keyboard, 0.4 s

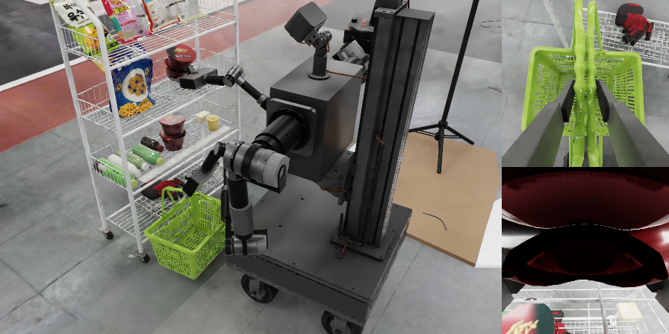R -319 830 1941, -78 18 60, 61 0 79, 81. L -241 1112 1435, -44 87 23, 45 -1 89, 22. Base. Camera 1505, 0 56 83, 100 0 0

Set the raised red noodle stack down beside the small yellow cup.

R> d2 r1 s2 j1 x2 L> x6
